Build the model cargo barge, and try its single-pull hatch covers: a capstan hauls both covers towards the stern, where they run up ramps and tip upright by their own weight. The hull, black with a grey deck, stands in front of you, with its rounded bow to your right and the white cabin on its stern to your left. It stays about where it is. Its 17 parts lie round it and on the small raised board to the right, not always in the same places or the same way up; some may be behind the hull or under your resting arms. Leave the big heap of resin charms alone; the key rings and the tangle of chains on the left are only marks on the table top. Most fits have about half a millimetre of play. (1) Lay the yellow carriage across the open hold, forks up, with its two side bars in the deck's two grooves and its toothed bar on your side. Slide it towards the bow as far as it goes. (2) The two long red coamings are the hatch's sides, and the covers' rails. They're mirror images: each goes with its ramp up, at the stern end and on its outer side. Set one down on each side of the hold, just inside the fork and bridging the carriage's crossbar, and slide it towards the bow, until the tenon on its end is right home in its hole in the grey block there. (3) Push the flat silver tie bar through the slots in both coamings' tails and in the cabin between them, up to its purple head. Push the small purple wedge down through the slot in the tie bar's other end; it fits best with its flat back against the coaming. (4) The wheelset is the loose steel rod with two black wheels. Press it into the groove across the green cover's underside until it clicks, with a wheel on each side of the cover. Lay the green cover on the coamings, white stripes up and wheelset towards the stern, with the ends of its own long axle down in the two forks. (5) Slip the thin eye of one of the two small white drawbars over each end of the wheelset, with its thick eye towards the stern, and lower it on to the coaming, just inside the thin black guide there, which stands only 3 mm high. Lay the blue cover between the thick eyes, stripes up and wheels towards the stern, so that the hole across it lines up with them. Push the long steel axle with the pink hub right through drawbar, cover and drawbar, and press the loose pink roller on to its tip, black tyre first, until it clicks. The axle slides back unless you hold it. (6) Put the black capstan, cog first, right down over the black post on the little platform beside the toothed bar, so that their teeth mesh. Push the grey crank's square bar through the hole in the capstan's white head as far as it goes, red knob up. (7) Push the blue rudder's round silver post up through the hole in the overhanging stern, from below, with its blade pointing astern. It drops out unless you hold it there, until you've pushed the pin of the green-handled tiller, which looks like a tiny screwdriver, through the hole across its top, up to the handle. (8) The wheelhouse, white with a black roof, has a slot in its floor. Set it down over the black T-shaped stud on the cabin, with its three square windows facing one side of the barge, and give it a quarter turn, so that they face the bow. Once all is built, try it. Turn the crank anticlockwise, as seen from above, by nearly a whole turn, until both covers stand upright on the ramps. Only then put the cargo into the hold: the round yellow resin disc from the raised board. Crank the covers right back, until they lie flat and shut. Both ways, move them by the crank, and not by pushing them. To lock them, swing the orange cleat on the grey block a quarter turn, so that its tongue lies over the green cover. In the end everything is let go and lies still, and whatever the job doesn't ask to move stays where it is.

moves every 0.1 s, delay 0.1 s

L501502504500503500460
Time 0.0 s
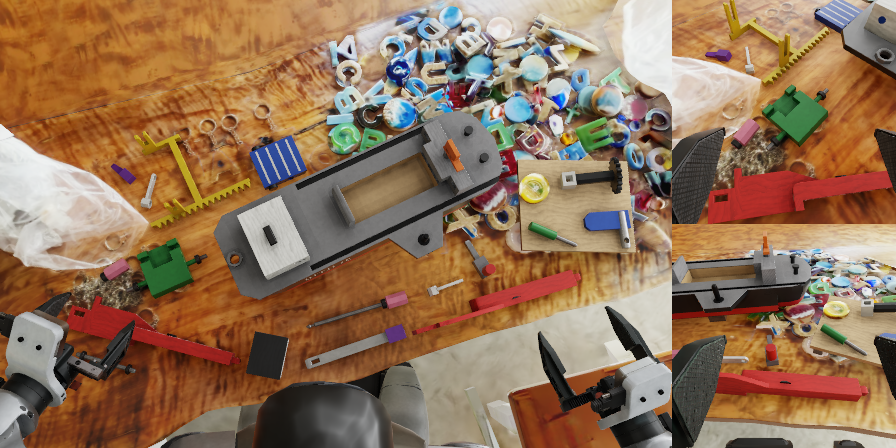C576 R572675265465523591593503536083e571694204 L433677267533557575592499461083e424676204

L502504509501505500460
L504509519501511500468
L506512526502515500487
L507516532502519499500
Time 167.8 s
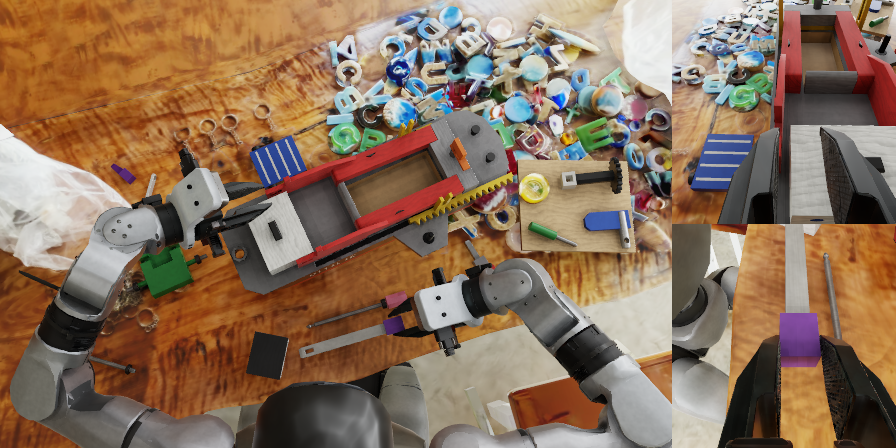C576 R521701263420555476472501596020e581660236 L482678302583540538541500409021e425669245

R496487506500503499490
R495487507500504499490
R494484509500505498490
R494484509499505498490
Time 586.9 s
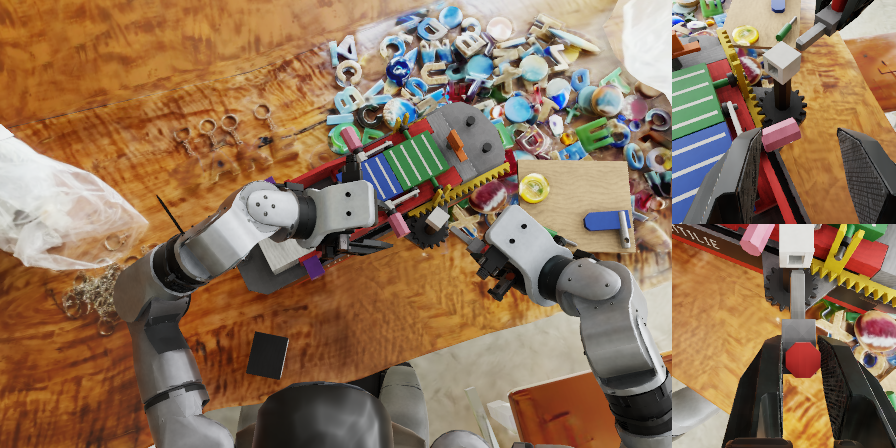C576 R545679286449575542563500577018e580648226 L520674291584555503503500400040e451668270

R498501501
R498501500
hold
hold
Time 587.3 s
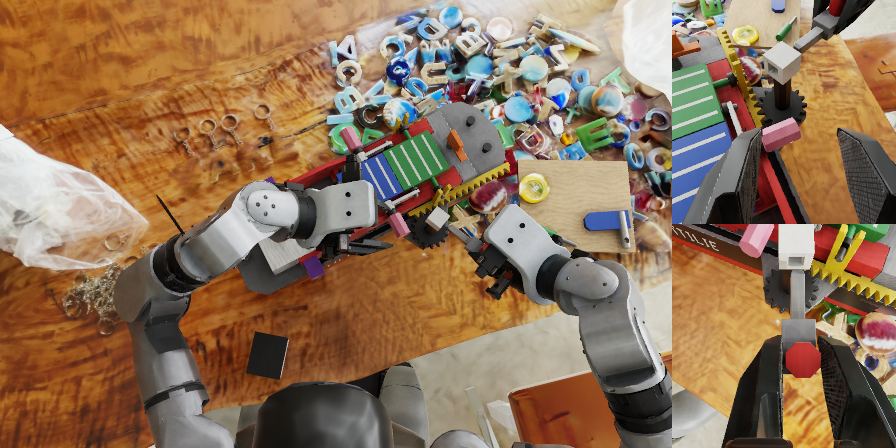C576 R545680286449575542563500577018e580648227 L520674291584555503503500400040e451668270

hold
hold
R498500501
R497500502
R498499502
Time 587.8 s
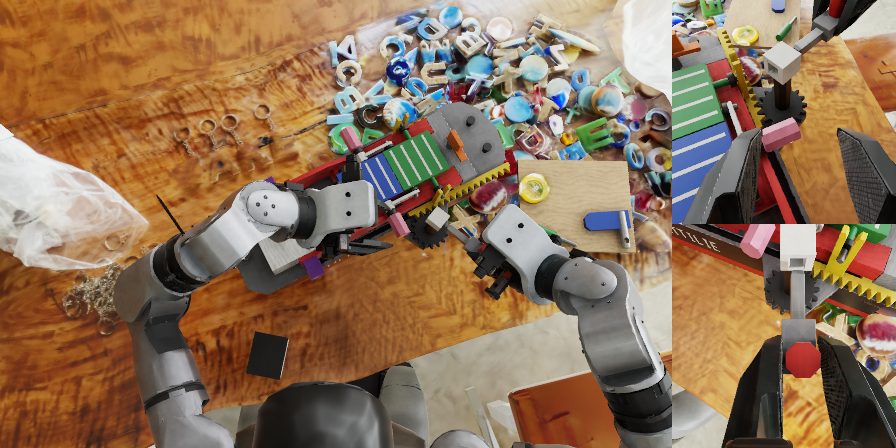C576 R544680286449575542563500578018e580648227 L520674291584555503503500400040e451668270

R498498503
R497497504
R498497503
R498497503502501501490
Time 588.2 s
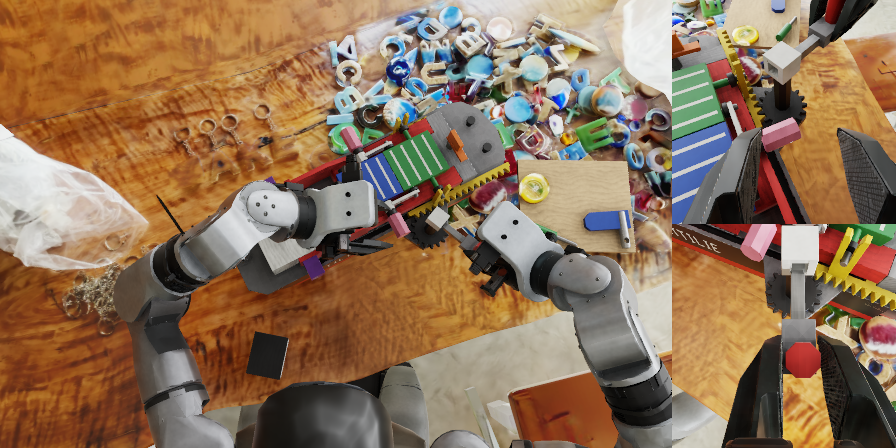C576 R544681287449576541563501578018e580649228 L520674291584555503503500400040e451668270

R497497503
R497497503
R496498503
R495497504
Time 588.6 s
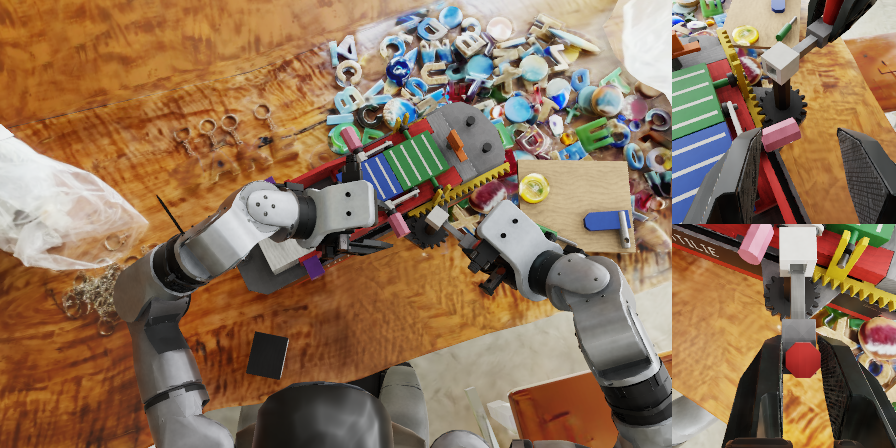C576 R544681287449575542564501576018e580649229 L520674291584555503503500400040e451668270

R495496504
R494495504
R493495505
R493494505503499501490
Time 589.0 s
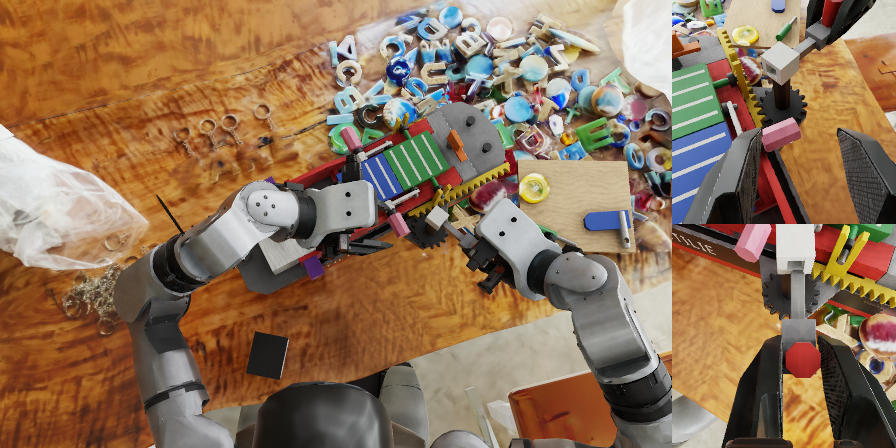C576 R544682287451576542566501575018e580649230 L520674291584555503503500400040e451668270

R493494505503498501490
R493493505503498501490
R493493504504497501490
R494493504504497501490
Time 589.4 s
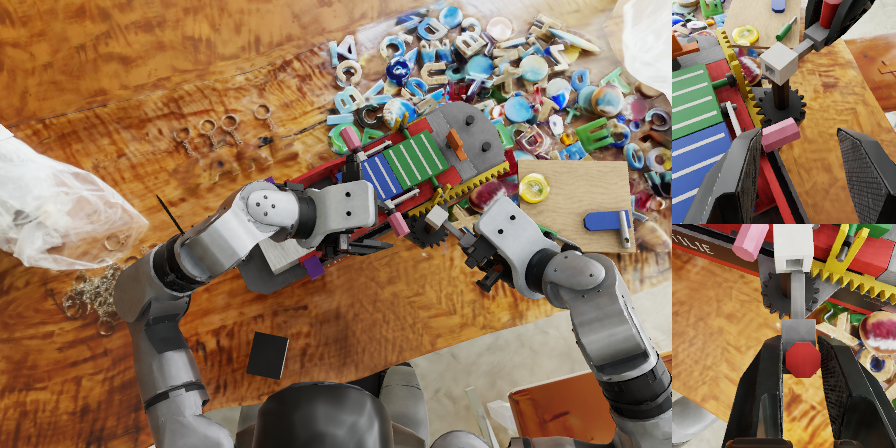C576 R544682288451577541566502575018e580649230 L520674291584555503503500400040e451668270

R493493504504497501490
R493493504504497501490
R494493504504497501490
R494493504504497501490
R494493504504497501490
R493493504504497501490
R493493504504497501490
R493493504504497501490
R494493504504497501490
R495493503504497501490
R496494502504496501490
R497494501504496502490
R498494500504496502490
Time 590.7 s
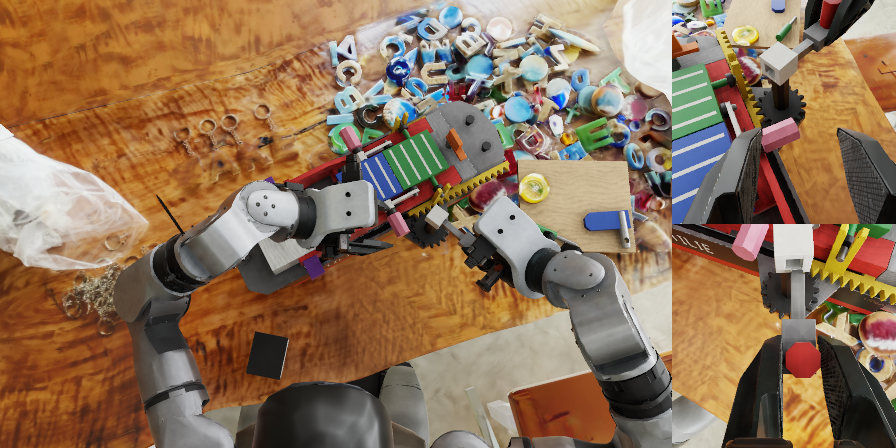C576 R544682288451576542565501576018e580649230 L520674291584555503503500400041e451668270

R498495500503497501490
R499496499502498500490
R500497499
R502497498
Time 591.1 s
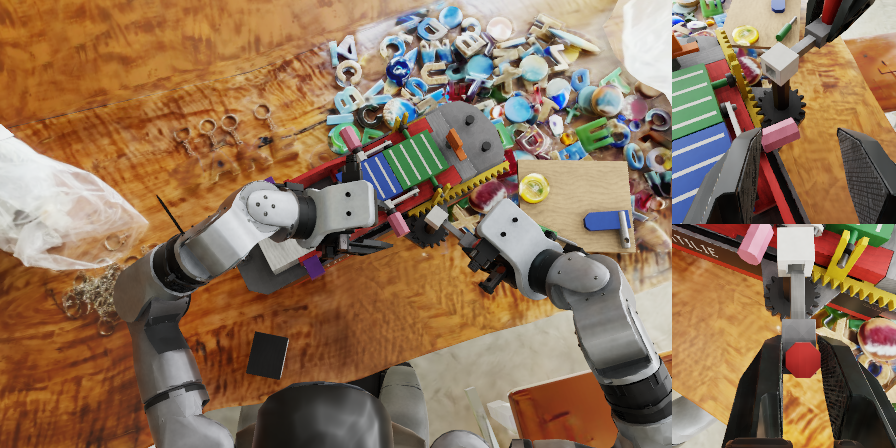C576 R543680287448575542564501577018e580649229 L520674291584555503503500400041e451668270

R502497499
R501498500
hold
hold
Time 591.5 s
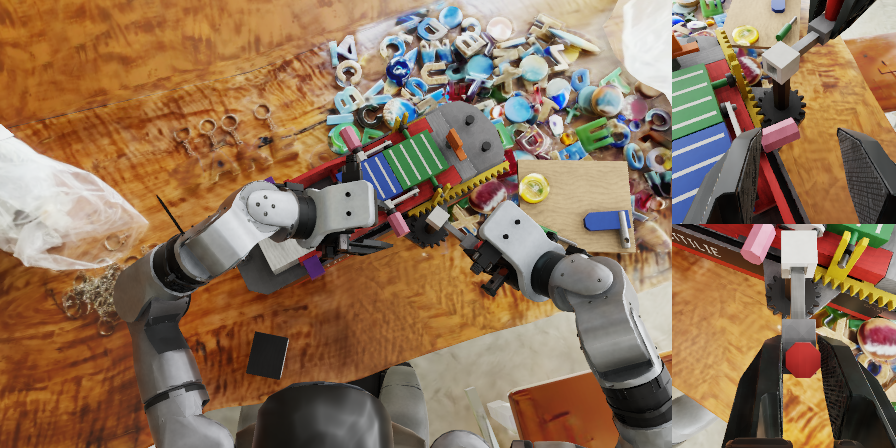C576 R544680287448575542563500577018e580648228 L520674291584555503503500400041e451668270

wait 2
R500500501
R501500501501501500490
hold
R499500500
R498501500
R498501501
R498501501
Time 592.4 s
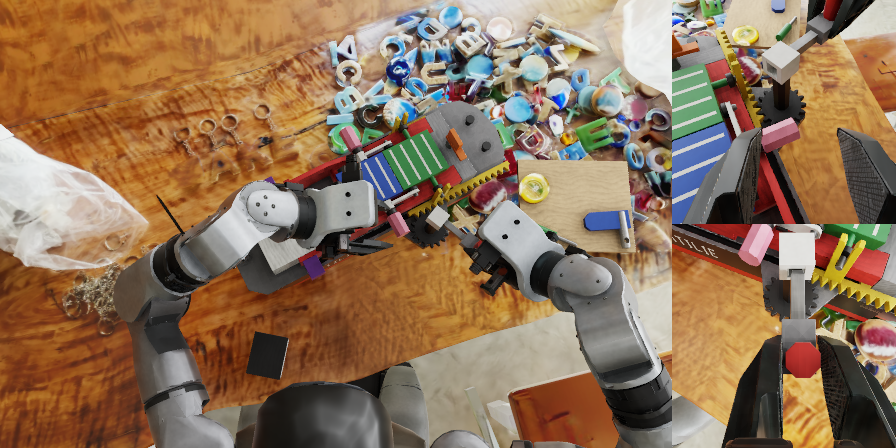C576 R544680288449574543564499577018e580649228 L520674291584555503503500400041e451668270

R498500501
R499500501
R498500501
R499500501
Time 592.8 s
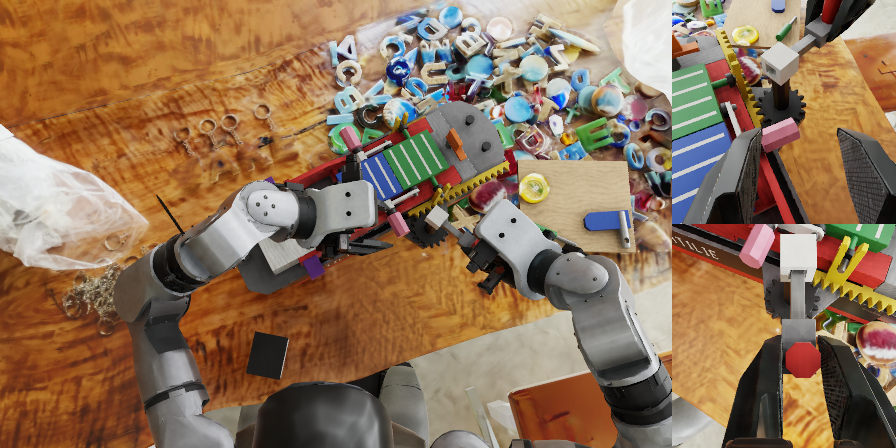C576 R543680288449574543564499577018e580649229 L520674291584555503503500400041e451668270

hold
hold
hold
R499499501499501500490
R499499501
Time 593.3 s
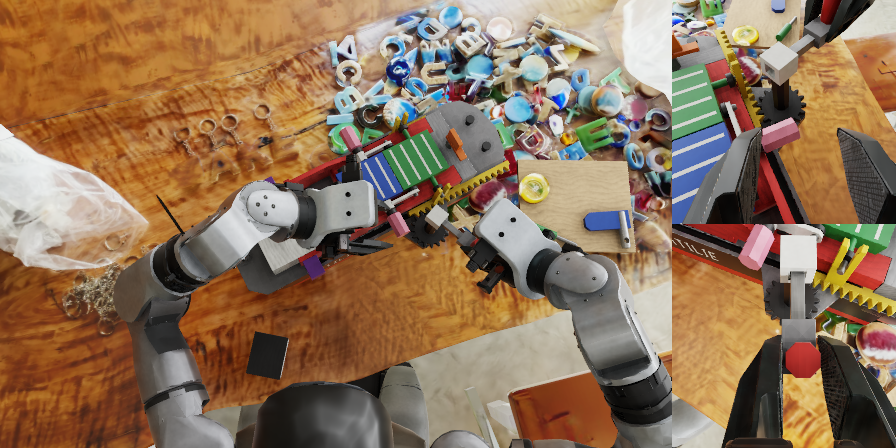C576 R543680288449574543564499577018e580649229 L520674291584555503503500400041e451668270

R498500501
R498500502
R498500502
R498500502
